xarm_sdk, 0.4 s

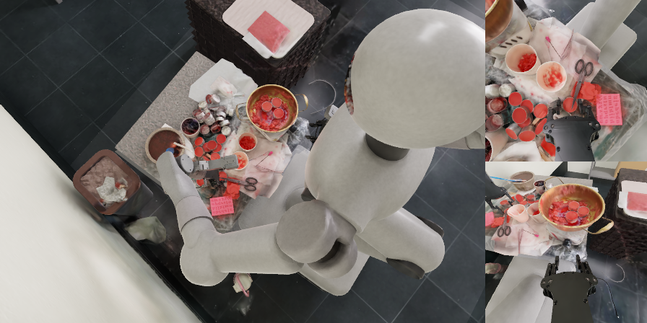R 132 -183 68, 76 20 -62, 24 -97 -1, 44. L 317 136 31, -35 -36 -86, -71 70 0, 44. Camera 110 317 1243, 14 -21 -97, -83 -56 1
right.set_servo_cartesian([131.7, -182.8, 67.9, -179.3, -51.9, 13.6])
right.set_gripper_position(525)
left.set_servo_cartesian([317.4, 135.7, 30.5, -179.8, -30.1, -134.8])
left.set_gripper_position(537)

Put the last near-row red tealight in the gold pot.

right.set_servo_cartesian([131.7, -182.9, 67.9, -179.4, -51.9, 13.6])
right.set_gripper_position(512)
left.set_servo_cartesian([316.9, 134.7, 19.2, -179.7, -30.1, -134.9])
left.set_gripper_position(240)
